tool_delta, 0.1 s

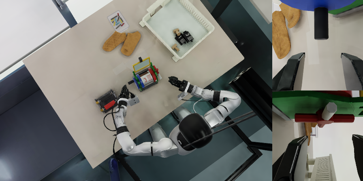R 195 1385 238, -92 2 39, -1 -100 3, 39. L -60 1395 195, 16 50 85, 25 82 -52, 35. Camera 1474, 0 99 13, 100 0 0

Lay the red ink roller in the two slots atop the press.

R500500500500500500501 L484507471485484491501
